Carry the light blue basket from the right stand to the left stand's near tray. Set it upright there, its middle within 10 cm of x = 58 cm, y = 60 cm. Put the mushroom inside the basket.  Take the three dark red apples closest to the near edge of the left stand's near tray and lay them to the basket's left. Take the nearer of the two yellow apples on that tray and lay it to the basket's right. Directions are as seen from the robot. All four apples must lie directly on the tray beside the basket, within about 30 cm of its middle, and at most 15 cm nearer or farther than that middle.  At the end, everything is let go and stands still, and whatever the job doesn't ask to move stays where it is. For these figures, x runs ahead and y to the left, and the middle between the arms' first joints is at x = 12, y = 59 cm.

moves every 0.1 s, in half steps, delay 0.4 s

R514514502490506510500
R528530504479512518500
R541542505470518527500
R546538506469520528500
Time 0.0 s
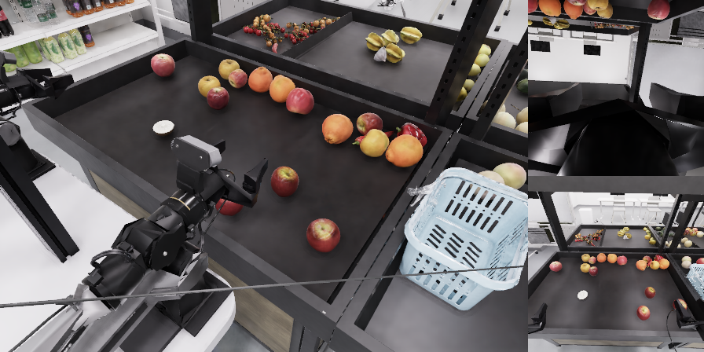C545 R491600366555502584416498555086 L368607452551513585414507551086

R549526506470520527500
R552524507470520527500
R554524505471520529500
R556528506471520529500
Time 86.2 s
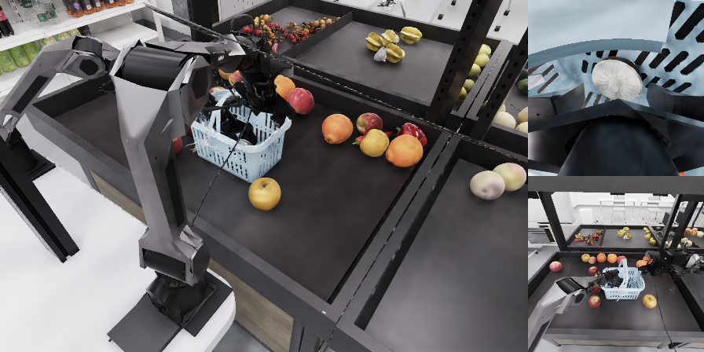C545 R503620421518590539420490559062 L485665454553584514427536558079

L483468507487460509500
L481462504483456510500
L479462505478454507500
L476466505476454505500
L475470506472456503500
L473474507471456501500
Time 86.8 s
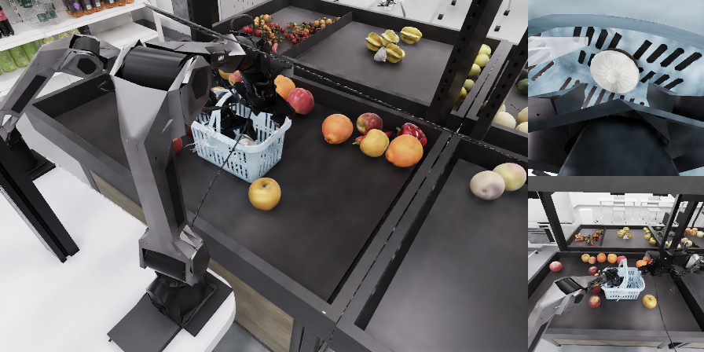C545 R503620421518590539420490559062 L484662456549585519419535547079

L475474506470456500500
L473476507468456501500
L472478509467456499500
L472478509466456500500
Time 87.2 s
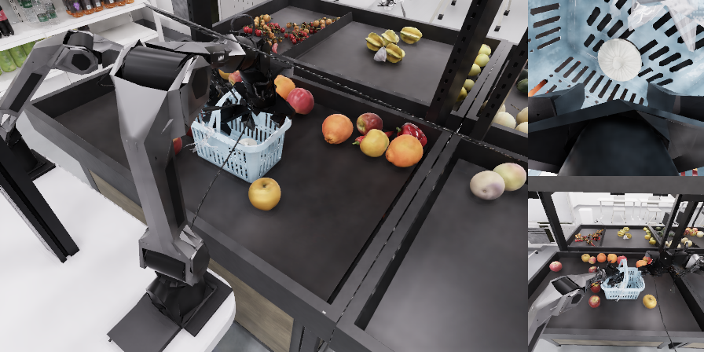C545 R503620421518590539420490559062 L482655457544588520411540522079

L473480507464456499500
L472480506463456500500
L472480503463458500500
L471480501463458500500
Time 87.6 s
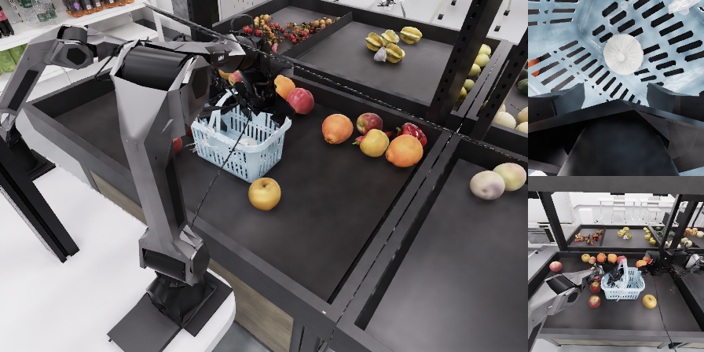C545 R503620421518590539420490559062 L480650458542589518410543499079

L471478501461460501500
L473478500461460501500
L472478499460460502500
L472476499458460501500
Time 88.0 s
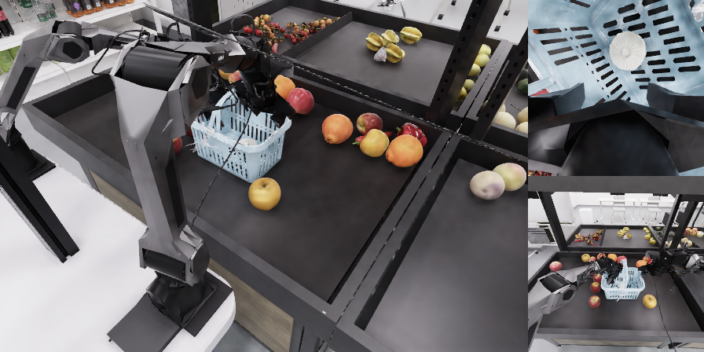C545 R503620421518590539420490559062 L477645460542590512416544468079

L470472497457460502500
L472466496455462503500
L472448493460468502500
L472432493464476502500
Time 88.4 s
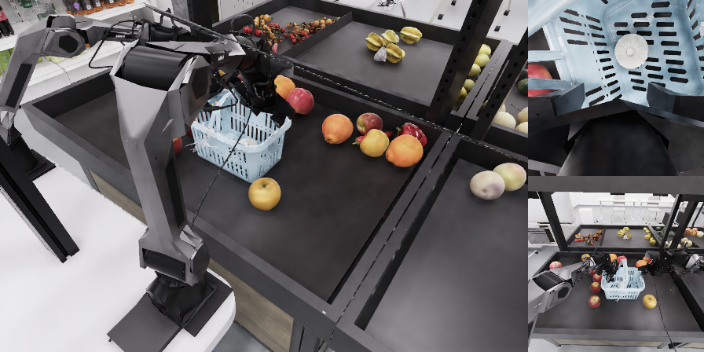C545 R503620421518590539420490559062 L475639462543590506427539444079

L479432488484498502500
L485438486504516502500
L465458486507518500500
L447474489506514498500
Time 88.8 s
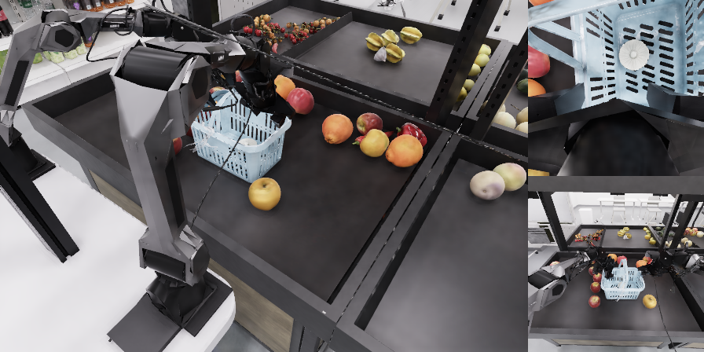C545 R503620421518590539420490559062 L472633463544590500440530426079

L445490489502508499500
L451504494496500498500
L458514494492496499500
L462520493489496498500
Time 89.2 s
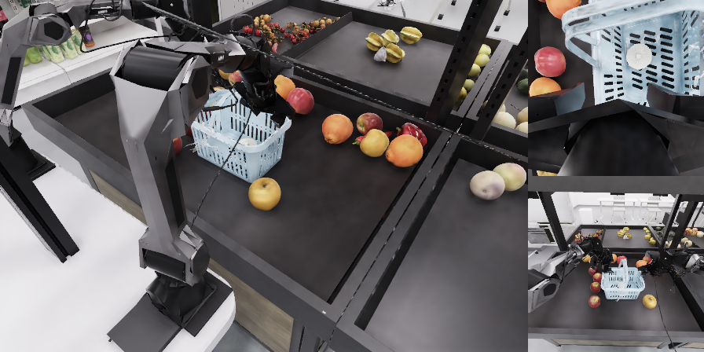C545 R503620421518590539420490559062 L469618464548588501439534428079

L468522491488496501500
L476522491488496501500
L479522488488496501500
L480524490488496501500
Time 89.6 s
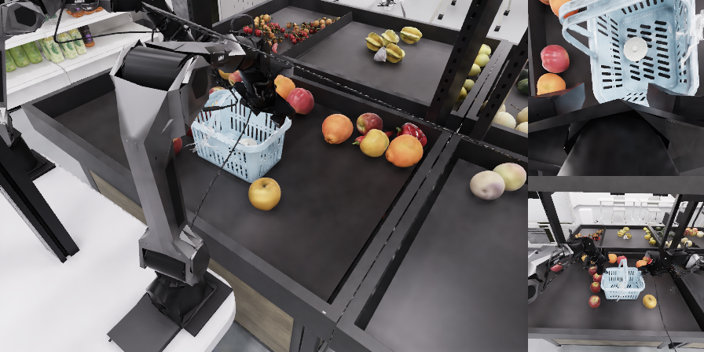C545 R503620421518590539420490559062 L462615464551586503439538430079

L480524490490496503500
L480524490490496503500
L487526489490498503500
L493526490488498504500
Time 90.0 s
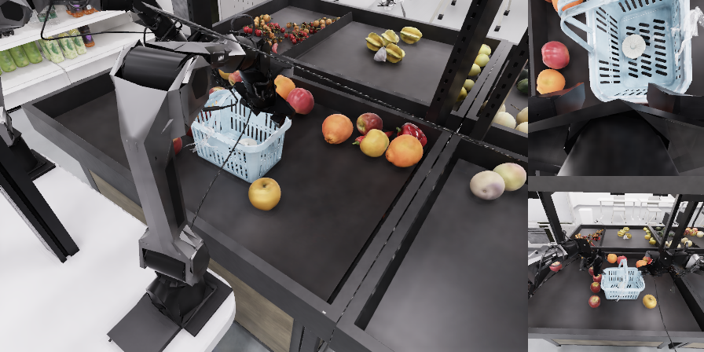C545 R503620421518590539420490559062 L457614465553585504442539429079

L497528490488500504500
L497528490489500505500
L499528488489500505500
L497528490489498505500
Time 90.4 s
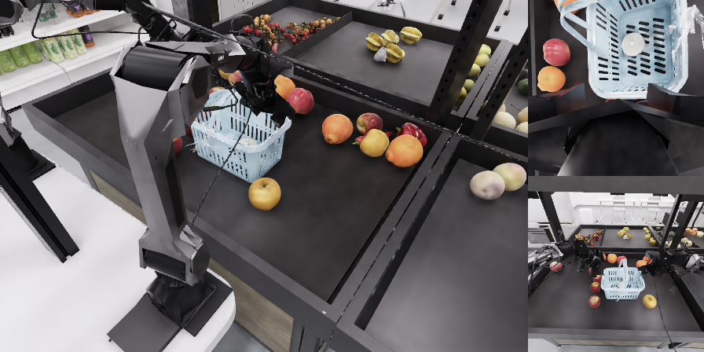C545 R503620421518590539420490559062 L455613465554584505443540428079

L497528490489498505500
L497524492491500504500
L498518494494500505500
L496510495
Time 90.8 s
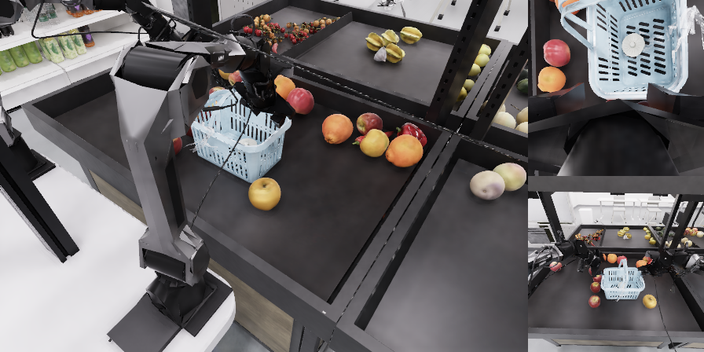C545 R503620421518590539420490559062 L455613464554584504444540428079

L498504497
hold
hold
hold
